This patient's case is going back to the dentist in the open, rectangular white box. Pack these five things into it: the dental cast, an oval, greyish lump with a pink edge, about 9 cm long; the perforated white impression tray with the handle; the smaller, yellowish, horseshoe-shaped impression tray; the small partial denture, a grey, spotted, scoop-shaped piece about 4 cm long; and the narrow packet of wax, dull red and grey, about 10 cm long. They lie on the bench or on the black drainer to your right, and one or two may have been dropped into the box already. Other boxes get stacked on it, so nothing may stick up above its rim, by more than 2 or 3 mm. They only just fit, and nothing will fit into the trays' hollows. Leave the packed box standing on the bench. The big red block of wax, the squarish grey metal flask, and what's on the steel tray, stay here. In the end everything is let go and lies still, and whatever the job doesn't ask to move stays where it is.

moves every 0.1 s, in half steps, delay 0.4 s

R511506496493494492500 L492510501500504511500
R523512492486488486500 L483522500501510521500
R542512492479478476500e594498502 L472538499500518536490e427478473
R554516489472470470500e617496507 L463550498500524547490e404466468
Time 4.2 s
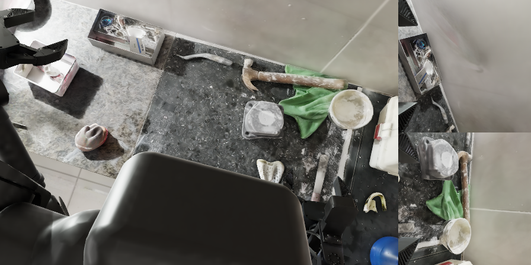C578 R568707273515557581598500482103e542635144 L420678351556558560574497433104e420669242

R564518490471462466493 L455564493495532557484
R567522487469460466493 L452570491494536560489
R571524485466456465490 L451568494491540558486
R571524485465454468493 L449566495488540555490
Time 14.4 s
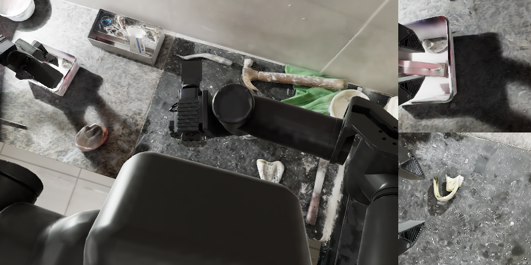C578 R500724294500600500600500499062e576635262 L389735349502599512445511417038e378637264

R613500424499500498494 L501494510
R603502425500500500491
R598506429500502500494
R580510440500500500493
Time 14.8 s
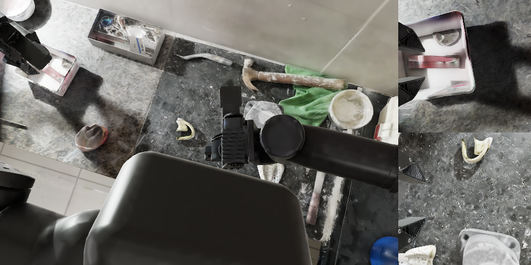C578 R519725280500600500600500499052e594630251 L385732350500600500441499419039e382635276

R567516449e534468446
R540518469e517480471
R524518485
R509510497
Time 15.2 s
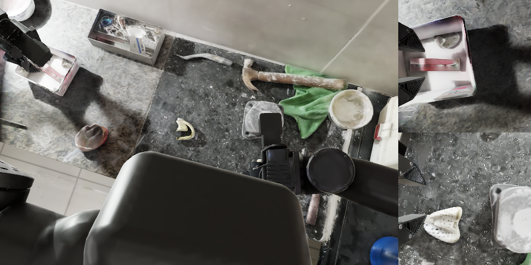C578 R541726264500600500600500500043e609624234 L385732351500600500441499419039e383635277

R507504495
hold
hold
hold
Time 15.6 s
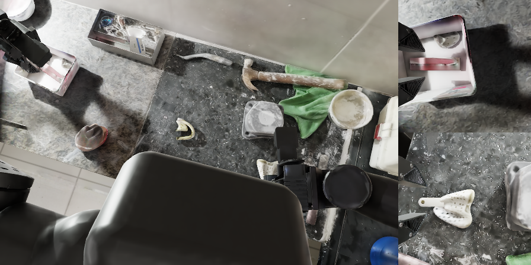C578 R546729260500600500600500500040e612621228 L385732351500600500441499419039e383635277

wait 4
R500510500 L502510499
R500522500 L504520499
R499538496500498500500 L506538498
R496548495 L506550498
R495544493 L508544499
R496534495 L509532501
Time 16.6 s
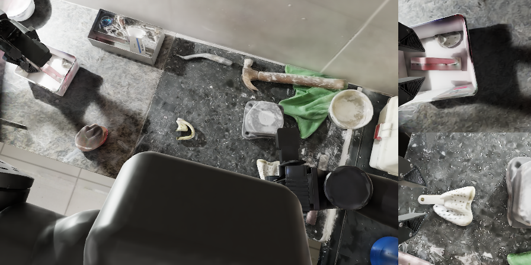C578 R547731260500600501600500499040e612622228 L385733351499600500442499419039e384636278

R497524497 L508522504
R497518497 L505518502
R497510497498498501460 L505510502501502497462
R497504497498498501460 L504504501499502498462
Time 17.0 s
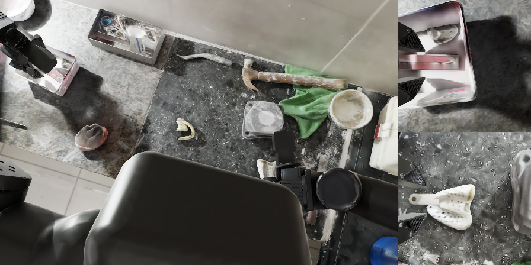C578 R547739260500600501600500500040e610625230 L385742351499600500442499419039e387638280

R496500499500500500469 L502502499500502500472
R496500499500500500482 L504502501500502500477
R496500499500500500482 L504502499500500500477
R495500498500500500482 L502502499500500500477
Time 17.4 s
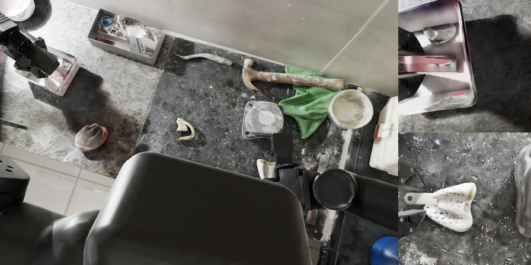C578 R547742260500600500600500501018e609626230 L385744351500600500442500419024e389639282

hold
hold
hold
hold
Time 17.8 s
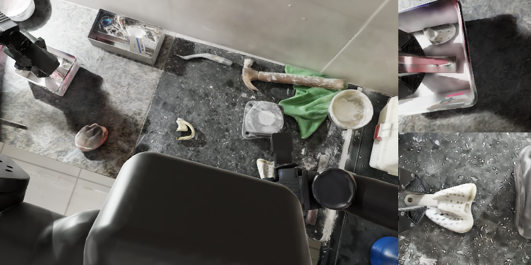C578 R547742260500600500600500501018e609626231 L385744351500600500441500419024e389639282

R500484500 L502482499
R500466500 L502464499
R503434508500498500490 L494428500
R500410513 L491404499
R480396533504480501490 L491382499
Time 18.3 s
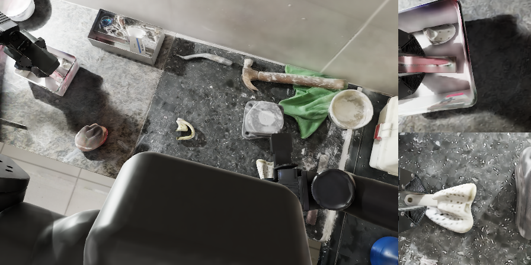C578 R546741259500600500600500501018e610625230 L386743351501600499441500419024e388638281

R459392546504462501490 L494372496
R437428567507448502490 L543426483501484504490
R427466575506438500490 L592486465501468504490
R423496570504434499490e417484631 L627536444497466497490
